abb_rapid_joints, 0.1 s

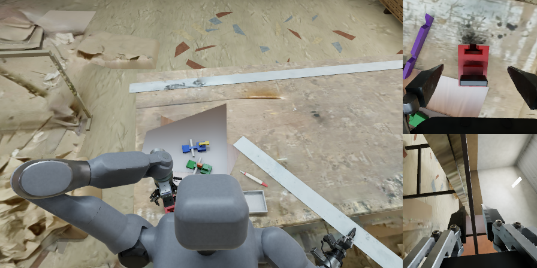R joints 42 -46 -133 93 -1 -12 65, 120 -739 3, 68 -74 0, 0 0 100, 26. L joints 81 55 -61 -137 -37 -18 56, 206 155 135, -15 -4 -99, -30 95 1, 88. Camera -113 31 1141, 57 -2 -82, 0 -100 2
T_ROB_R: MoveAbsJ [41.9,-45.8,-133.1,93.3,-0.5,-12.1,65.3], vmax, fine, tool0;
T_ROB_R: g_MoveTo 25.7;
T_ROB_L: MoveAbsJ [81.4,54.7,-61.4,-137.1,-37.5,-17.7,55.5], vmax, fine, tool0;
T_ROB_L: g_MoveTo 88.2;

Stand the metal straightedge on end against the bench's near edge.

T_ROB_R: MoveAbsJ [42.1,-45.4,-133.5,94.6,-1.0,-13.3,65.4], vmax, fine, tool0;
T_ROB_R: g_MoveTo 26.1;
